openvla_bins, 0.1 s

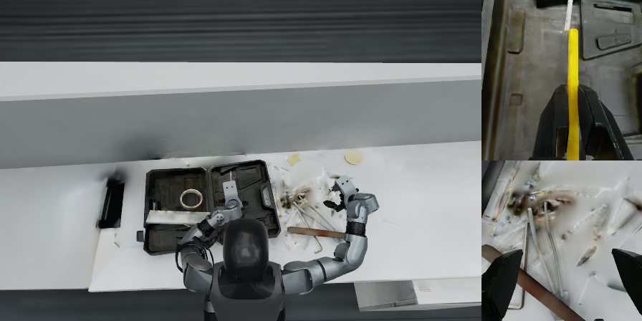R 358 144 1060, -31 2 95, 88 -38 29, 82. L -27 148 1153, 1 -21 98, 98 -19 -5, 9. Camera 1144, 2 -51 -86

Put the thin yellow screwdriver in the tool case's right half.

128 128 128 128 128 128 255 128 130 129 127 128 129 0
